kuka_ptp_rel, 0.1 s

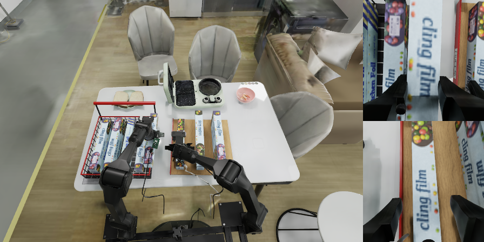R joints 52 122 -93 -37 49 77, 378 32 82, 55 -1 -84, -5 -100 -2, 68. L joints -15 103 -83 2 54 -13, 409 190 145, 33 -2 -94, -6 -100 0, 37. Camera -118 30 1055, 57 -1 -82, -4 -100 -1

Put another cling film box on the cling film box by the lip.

R: PTP_REL {A1 -0.02, A2 -2.22, A3 -1.90, A4 1.22, A5 3.03, A6 -2.14}
R: GRIP(67.9)
L: PTP_REL {A1 -0.71, A2 0.33, A3 -0.45, A4 0.31, A5 0.15, A6 -0.83}
L: GRIP(21.9)
